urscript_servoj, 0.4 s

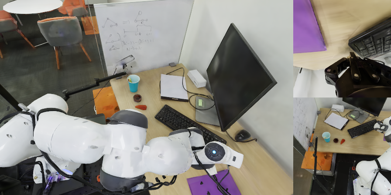R joints -39 72 29 -78 -23 178 -11, 817 -205 26, 63 7 -77, 5 99 13, 3. Camera 265 -341 821, 24 62 -74, 95 -31 4
servoj([-0.6870, 1.2511, 0.5036, -1.3542, -0.3960, 3.1115, -0.1862])
rq_move(247)

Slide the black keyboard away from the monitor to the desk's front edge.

servoj([-0.6513, 1.2026, 0.4648, -1.4485, -0.3925, 3.1762, -0.1370])
rq_move(244)
